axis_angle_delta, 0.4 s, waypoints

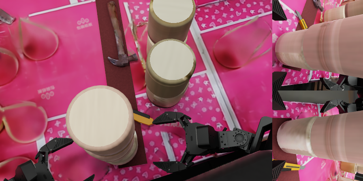R 222 -34 90, 31 81 -50, 93 -36 -1, 107. L 252 143 94, 19 -84 -51, -98 -21 -2, 108. Camera 149 36 870, 29 -11 -95, -36 -93 0

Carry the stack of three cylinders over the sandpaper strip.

right position: 0.4 0.6 0.2; rotation: -0.47 0.42 -0.78 0.5; gripper: 10.8
left position: -1.2 -0.1 0.0; rotation: -0.25 0.24 0.94 2.1
